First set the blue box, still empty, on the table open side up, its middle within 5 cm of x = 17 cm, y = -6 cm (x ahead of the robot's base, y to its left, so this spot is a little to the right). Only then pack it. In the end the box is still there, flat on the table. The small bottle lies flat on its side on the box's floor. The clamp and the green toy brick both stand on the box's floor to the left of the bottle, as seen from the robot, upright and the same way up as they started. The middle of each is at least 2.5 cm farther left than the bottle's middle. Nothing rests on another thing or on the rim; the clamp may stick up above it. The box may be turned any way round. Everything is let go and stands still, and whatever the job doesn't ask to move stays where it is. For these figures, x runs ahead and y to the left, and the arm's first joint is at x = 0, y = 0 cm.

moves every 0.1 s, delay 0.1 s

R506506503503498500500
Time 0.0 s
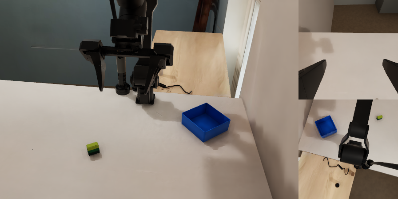C536 R491583362491565424401499512085

R513513506506496499500
R523523510510494499487
R529529514513492499487
R536537521517490500483
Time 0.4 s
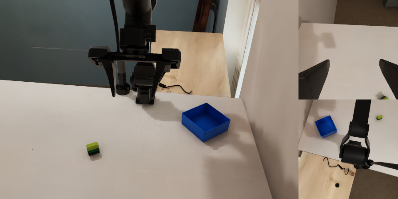C536 R498589365496572431400499505071

R540542527521488500490
R542544532522486501483
R541542534521485502500
R540541538521484504488
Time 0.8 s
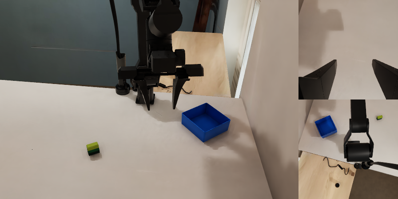C536 R515607378505590456401498485041

R539540540521483505500
R536538543521482506495
R535537545520482506500
R528530542517483507500
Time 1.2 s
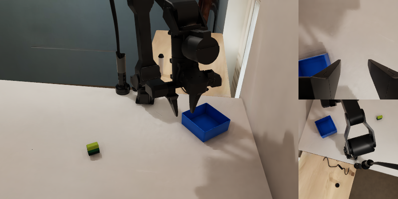C536 R530622395505599485408498461041

R521526538514486507500
R514517528510489505500
R510513521508492504500
R504506510504496502500
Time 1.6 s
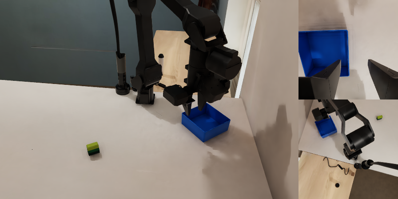C536 R536630406499600499415498447041

R501503504
hold
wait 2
R500507501
R501515500
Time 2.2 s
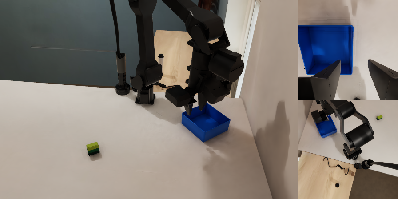C536 R537632408497600502417499445041

R501524501500500500490
R501529501500500500490
R500527501
R500523500
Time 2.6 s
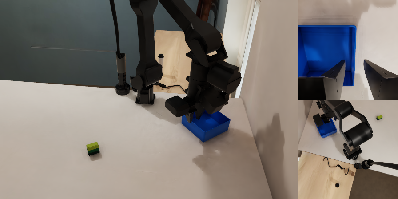C536 R537642409497600502417499445031

R500517500
R500513500
R500506500500500500470
R500502501500500500470
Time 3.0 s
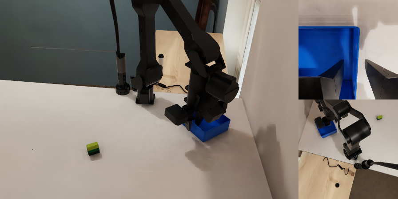C536 R537647409497600502417499445016

R500500501500500500485
hold
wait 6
R498494499
R498488499
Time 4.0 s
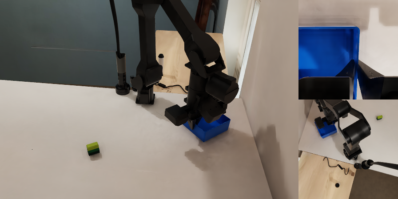C536 R537647409498600502416499445001

R492483496500502500500
R484480494501504500500
R470481490501508501500
R460482489501511501500
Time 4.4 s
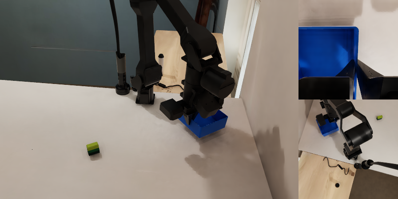C536 R532640407497600503414499449001

R447488489501515501500
R440494490501517501500
R436498494500518500500
R435500498499519500500
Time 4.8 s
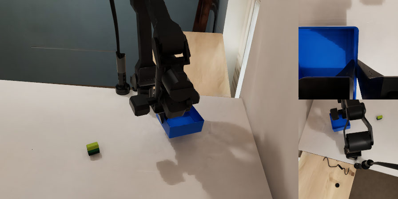C536 R507636403497600506404499472001

R437503503498519500500
R439505506498520499500
R447507509498517499500
R454508511498514500500
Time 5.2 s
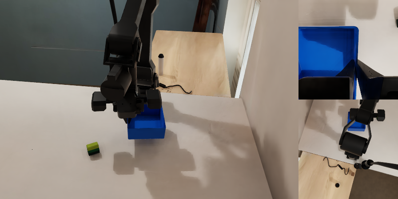C536 R483638405500600504400500499001

R468507511499510500500
R477507509499508500500
R489504505500503500500
R496501501
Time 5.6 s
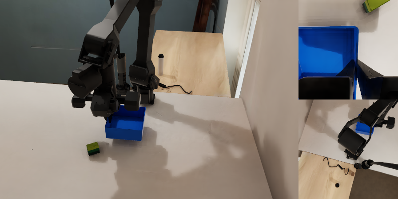C536 R473641409500600503401500510001

hold
hold
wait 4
R500505500
R501509499
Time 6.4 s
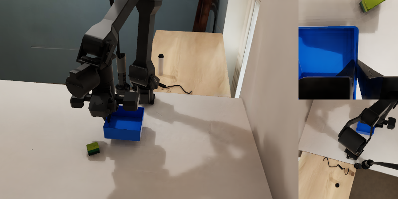C536 R473641409500600503400500509001

R501513500
R501515500
R500511500
R500507500
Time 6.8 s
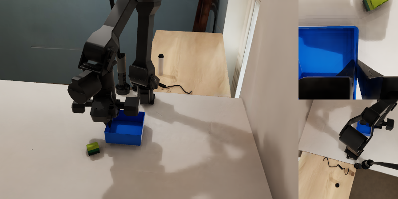C536 R474646409500600503400500509001

R500503501500501500520
R500501501500501500520
R500500501500500500516
hold
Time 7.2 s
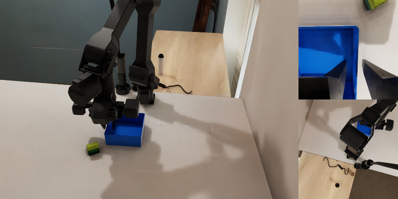C536 R474647409500600503400500510022

hold
hold
hold
R500494500
R500487500
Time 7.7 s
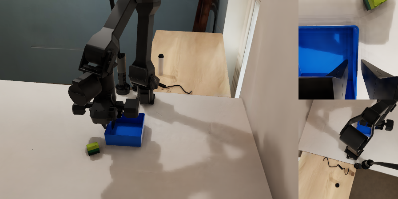C536 R474646409500600502400500509019

R505480498500498500500
R511478498502496499500
R523478498504491500506
R532479499505487500506
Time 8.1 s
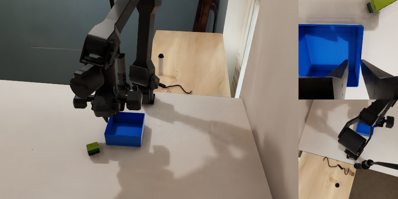C536 R477639408501600505400501505020

R543486501507481501508
R548492502508477503505
R552498506507474504508
R552501508506473504505
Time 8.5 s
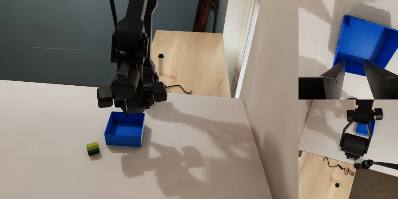C536 R497634409494599514404498472029

R551503513505473504509
R550503515504473505506
R548505521503473504509
R546506525503474504505
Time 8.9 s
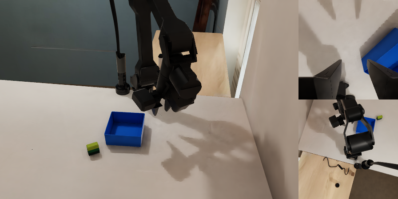C536 R517635415482597515422495438039

R542507534504474504509
R540507539504475504506
R533506547505476505507
R527506552505476506500
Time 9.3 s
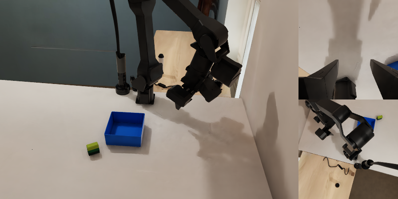C536 R533638430471595511449495414048

R517504558506478508505
R511503562507479509500
R502500564506480511500
R497497564504480512500
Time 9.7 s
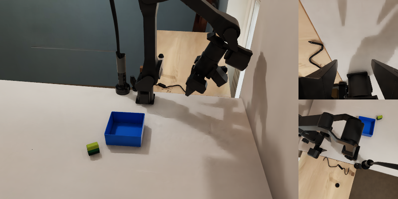C536 R538639454457590508478498402051

R492495564502480511500
R491495565501480509500
R487496564500480506500
R485496564500479504500
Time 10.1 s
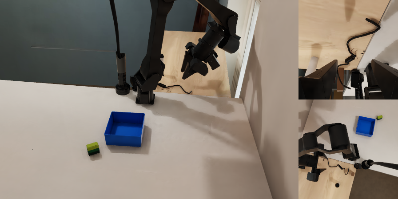C536 R534638480445583495507498400051

R483497556500481502500
R482499548499483501500
R485500534500488500500
R488500525500491500500
